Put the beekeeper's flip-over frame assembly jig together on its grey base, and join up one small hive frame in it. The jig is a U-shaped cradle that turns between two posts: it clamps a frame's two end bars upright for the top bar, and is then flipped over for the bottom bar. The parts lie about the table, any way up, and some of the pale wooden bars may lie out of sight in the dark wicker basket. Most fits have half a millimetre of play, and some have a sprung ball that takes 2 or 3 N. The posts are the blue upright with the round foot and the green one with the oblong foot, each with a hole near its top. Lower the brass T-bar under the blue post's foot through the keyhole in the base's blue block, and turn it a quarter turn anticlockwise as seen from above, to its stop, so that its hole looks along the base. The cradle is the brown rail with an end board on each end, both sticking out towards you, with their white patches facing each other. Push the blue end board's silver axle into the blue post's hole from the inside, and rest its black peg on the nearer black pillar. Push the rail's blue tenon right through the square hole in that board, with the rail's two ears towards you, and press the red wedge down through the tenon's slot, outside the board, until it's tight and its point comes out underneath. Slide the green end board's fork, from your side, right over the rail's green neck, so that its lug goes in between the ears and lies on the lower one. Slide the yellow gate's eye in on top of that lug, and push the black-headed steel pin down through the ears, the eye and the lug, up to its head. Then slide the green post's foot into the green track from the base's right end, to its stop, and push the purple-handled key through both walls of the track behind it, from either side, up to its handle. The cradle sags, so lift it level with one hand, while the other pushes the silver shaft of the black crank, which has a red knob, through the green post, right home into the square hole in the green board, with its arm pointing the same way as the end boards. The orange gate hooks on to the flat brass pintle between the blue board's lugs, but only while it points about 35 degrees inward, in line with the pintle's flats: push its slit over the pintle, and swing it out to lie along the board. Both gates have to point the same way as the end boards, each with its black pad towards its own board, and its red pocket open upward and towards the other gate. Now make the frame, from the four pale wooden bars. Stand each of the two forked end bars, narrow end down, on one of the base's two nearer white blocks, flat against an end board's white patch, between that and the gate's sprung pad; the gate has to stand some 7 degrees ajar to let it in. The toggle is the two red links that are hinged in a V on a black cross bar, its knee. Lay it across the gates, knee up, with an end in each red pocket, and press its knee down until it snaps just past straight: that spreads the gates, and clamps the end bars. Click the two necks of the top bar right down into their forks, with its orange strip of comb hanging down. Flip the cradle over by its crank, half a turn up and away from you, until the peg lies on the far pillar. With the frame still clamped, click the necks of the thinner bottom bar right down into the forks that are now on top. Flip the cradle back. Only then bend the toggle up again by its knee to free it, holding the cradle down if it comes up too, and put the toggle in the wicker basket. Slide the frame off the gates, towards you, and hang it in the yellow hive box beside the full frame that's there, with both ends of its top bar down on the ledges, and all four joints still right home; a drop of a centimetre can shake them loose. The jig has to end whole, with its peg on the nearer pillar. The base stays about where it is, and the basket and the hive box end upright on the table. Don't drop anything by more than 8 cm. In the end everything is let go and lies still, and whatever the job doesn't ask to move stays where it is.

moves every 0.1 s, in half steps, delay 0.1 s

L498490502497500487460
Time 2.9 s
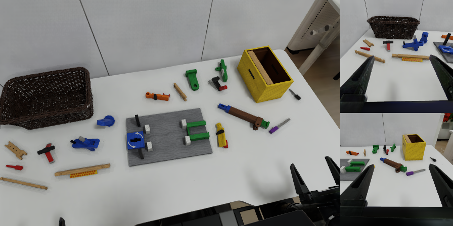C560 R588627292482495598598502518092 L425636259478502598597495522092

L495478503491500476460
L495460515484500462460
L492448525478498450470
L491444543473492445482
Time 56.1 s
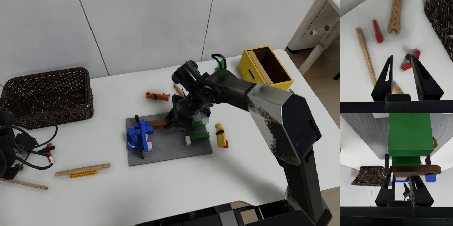C560 R497649329440580492512499401020 L390649304457585531538486592029

R496502499 L465552474487472524500
R496502499 L474540478489480520500
R497502497 L488524487494490511500
R496502499 L501514496
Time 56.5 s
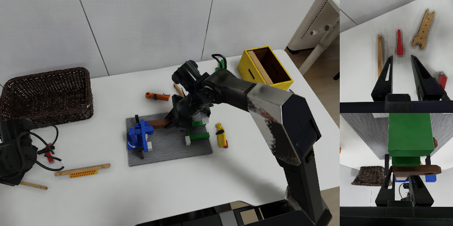C560 R497649329440580492512499401020 L382658299439578514520498598029

R496502499 L504504501
R497502497 L504504501
R496502499 L502504500
R496502499 L502504500
R496502499
R496502499
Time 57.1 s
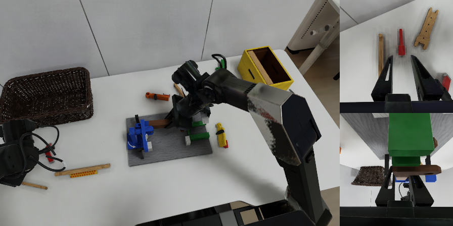C560 R497649329440580492512499401020 L382659299439578513520499598029

R496502499
R496502499
R496502499
R496502499 L491512502500498500500
R496502499 L483524504500494502500
R496502499 L477532501
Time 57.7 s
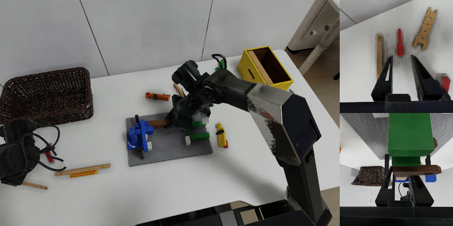C560 R497649329440580492512499401020 L382660299438578513519499598029

R496502499 L475532501
R496502499 L480524500
R496502499 L484518499
R496502499 L490510498500500498478
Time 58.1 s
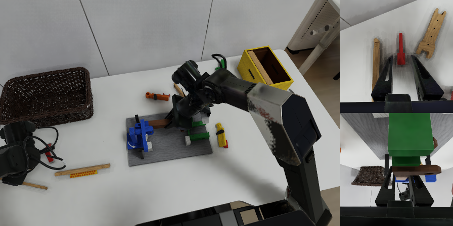C560 R497649329440580492512499401020 L378665300437577512518499598029

R496502499 L495504497500500498478
R496502499 L498500498500498498489
R496502499 L498500498500500498495
R496502499 L498500498500500498495
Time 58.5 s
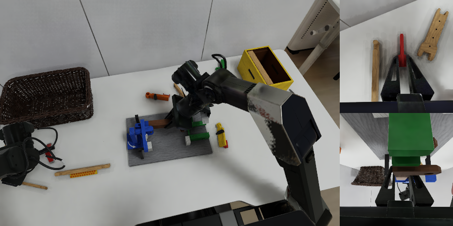C560 R497649329440580492512499401020 L377666300437577512518499598012

R496502499 L498500498500498498495
R496502499 L500486500
R496502499 L500474500
R496502499 L499466504
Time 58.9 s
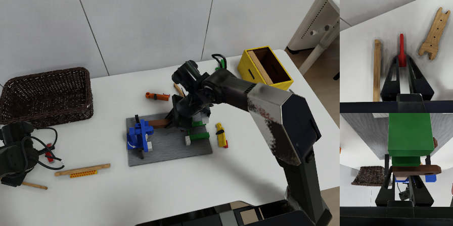C560 R497649329440580492512499401020 L378666299439578510518501598012

R496502499 L499458506
R496502499 L499472506
R496502499 L499486506
R496502499 L499494504
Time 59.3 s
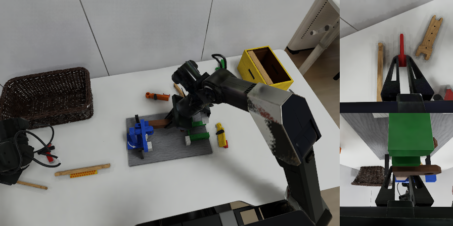C560 R497649329440580492512499401020 L377661299438578511517500598012

R496502499 L499494504
R496502499 L499496504
R496502499 L499496504
R496502499 L500496502
R496502499
R496502499 L524488522509502488490
R496502499 L548478543516504475490
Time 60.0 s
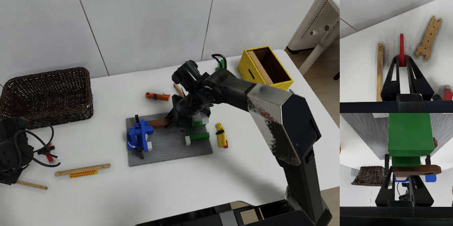C560 R497649329440580492512499401020 L378660300440579511517499599012

R496502499 L570460556521504468490
R496502499 L584452557522504464490
R496502499 L596442550519504459490
R496502499 L603438543518504457490
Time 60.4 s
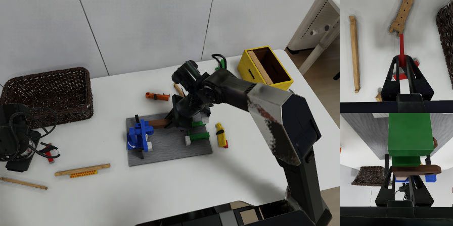C560 R497649329440580492512499401020 L393654310462589523515481597012

R496502499 L607438536516502454490
R496502499 L610440528512502454490
R496502499 L613444525508502455490
R496502499 L615450525504502454490
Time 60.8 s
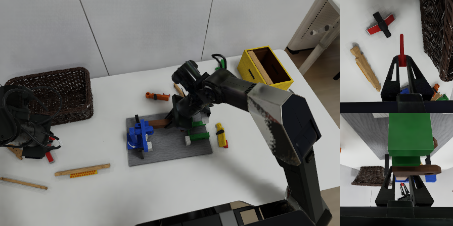C560 R497649329440580492512499401020 L415642316494594533506467594012

R496502499 L619460526499502451490
R496502499 L619468526495500450490
R496502499 L621478527490500451490
R496502499 L623482527488502450490
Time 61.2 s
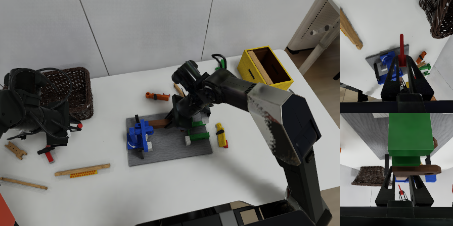C560 R497649329440580492512499401020 L439633321528590533492468594012

R496502499 L623490527483504449490
R496502499 L623494525478504450490
R496502499 L613498519475504456490
R496502499 L607500509476506460490
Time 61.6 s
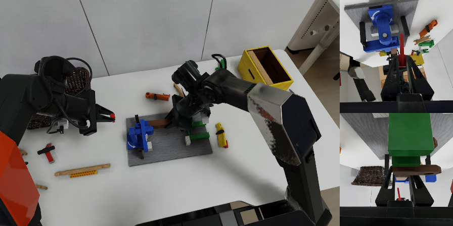C560 R497649329440580492512499401020 L463629326560577522483485597012

R496502499 L575512504481504473490
R496502499 L547524502489504485490
R496502499 L520524500493502492490
R497502497 L507522497
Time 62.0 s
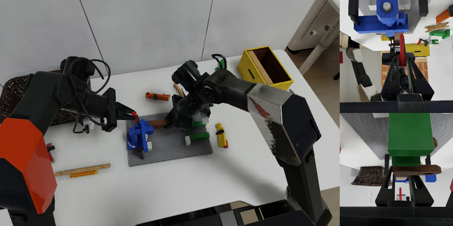C560 R497649329440580492512499401020 L476631327573567513484498599012

R496502499 L503514497
R496502499 L503508497
R496502499 L502504498
R496502499 L502502498
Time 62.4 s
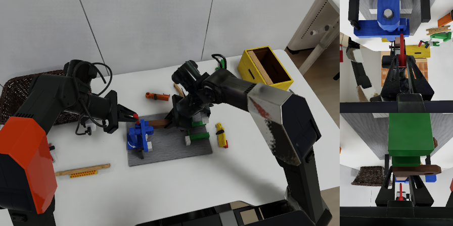C560 R497649329440580492512499401020 L477633327573567512484500599012

R496502499 L502502498
R496502499 L502502498
R496502499
R496502499
R496502499
R496502499
R496502499 L502506500
R496502499 L506510501500500502490
R496502499 L506510501
R496502499 L504508501
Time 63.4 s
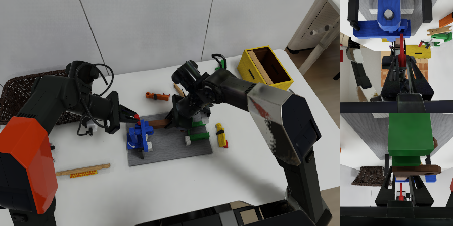C560 R497649329440580492512499401020 L478634327573567512484500599012

R496502499 L502506502
R496502499 L502504500
R496502499
R496502499
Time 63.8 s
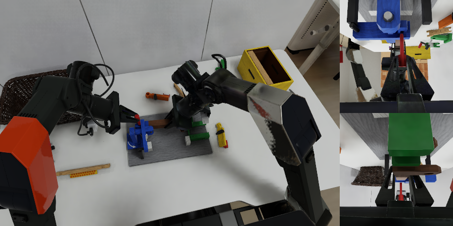C560 R497649329440580492512499401020 L478635327573567512484500599012

R496502499
R496502499
R496502499
R496502499
R496502499 L502504500
R497502497 L502506500
R496502499 L502508498
R496502499 L502508498
R496502499 L502506498
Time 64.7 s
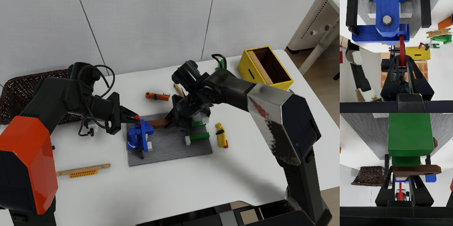C560 R497650329440580492512499401020 L478636327573568512484500599012

R496502499 L502506498
R496502499 L502512498
R496502499 L502518498
R496502499 L502520498
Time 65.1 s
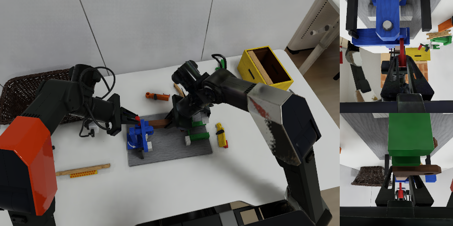C560 R497650329440580492512499401020 L478638327573568513484499599012

R496502499 L500522498
R496502499 L500516498
R494502499 L500514498
R494502499 L500518498
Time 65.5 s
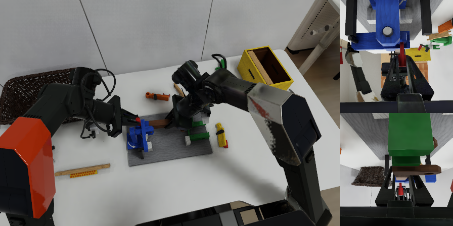C560 R497650329440580492511499401020 L478639327573567513484498599012

R494502499 L498524498493500503490
R494502499 L498528498489500504490
R496502499 L498528498491500504490
R496502499 L497532495489500504490
